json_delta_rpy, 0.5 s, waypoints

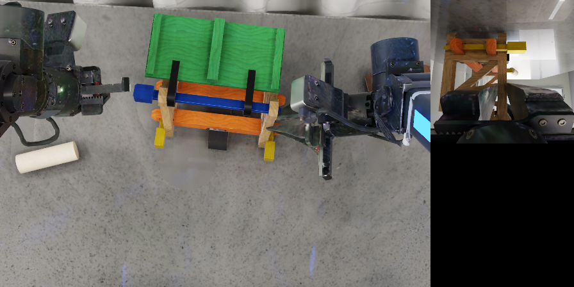R 470 -79 93, 7 89 -46, -100 7 -1, 14. L 487 162 147, 40 -37 -84, 9 93 -36, 0. Camera 163 2 834, 35 1 -94, 2 -100 0

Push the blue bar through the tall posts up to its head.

{"right": {"position": {"x": 0.3, "y": -0.8, "z": -2.4}, "rotation": {"roll": -1.3, "pitch": 0.3, "yaw": -0.4}, "grip": 0.00}, "left": {"position": {"x": -0.1, "y": 0.0, "z": -0.1}, "rotation": {"roll": -0.1, "pitch": -0.1, "yaw": 0.0}}}
